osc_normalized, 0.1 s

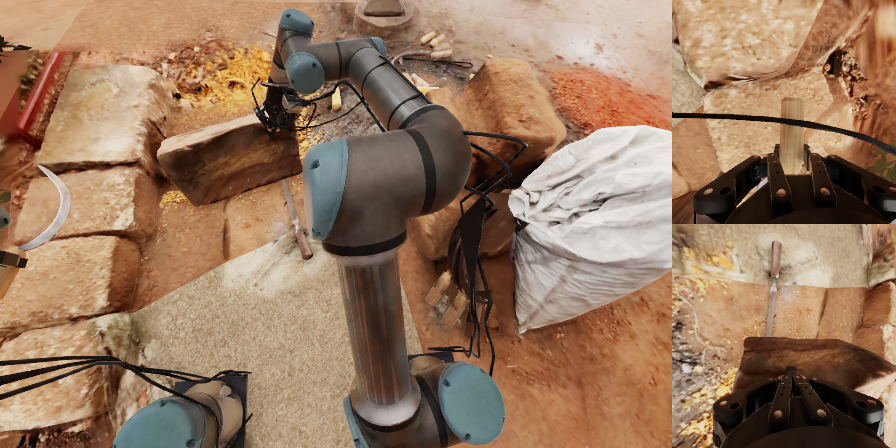R 723 95 193, -12 33 -94, -29 89 35, 1. L 368 699 176, 19 -1 -98, 10 99 1, 38. Camera 77 -4 831, 45 -9 -89, -10 -99 5

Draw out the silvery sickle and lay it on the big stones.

[0.000, 0.000, 0.000, 0.000, 0.000, 0.000, 0.99, -0.002, -0.001, -0.009, -0.003, 0.001, 0.000, 0.99]
